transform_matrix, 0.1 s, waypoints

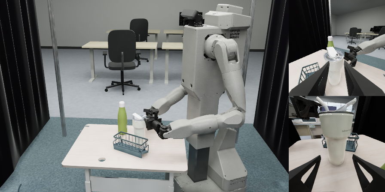R 428 -101 96, 61 79 -7, 79 -61 1, 89. L 446 57 228, 16 -99 3, -99 -16 0, 40. Camera 1021 1658 1012, -30 -89 -34, -95 32 0
right matrix: 0.040 0.794 0.606 0.428 0.062 -0.607 0.792 -0.101 0.997 0.005 -0.073 0.096; gripper: 0.089
left matrix: -0.007 -0.987 0.158 0.446 0.029 -0.158 -0.987 0.057 1.000 -0.002 0.030 0.228; gripper: 0.040

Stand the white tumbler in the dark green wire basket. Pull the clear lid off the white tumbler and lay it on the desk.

right matrix: 0.046 0.784 0.619 0.451 0.062 -0.621 0.782 -0.075 0.997 0.002 -0.077 0.096
left matrix: -0.006 -0.985 0.175 0.448 0.021 -0.175 -0.984 0.035 1.000 -0.003 0.021 0.231; gripper: 0.039
